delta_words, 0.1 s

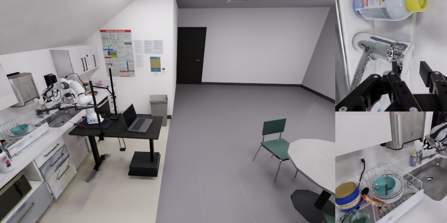R -1902 1004 2330, -67 74 5, -74 -67 6, 38. Camera 1231, 0 45 89, 100 0 0

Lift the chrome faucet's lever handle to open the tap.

R right 1 up 4 away 1 tipaway 0 open 1
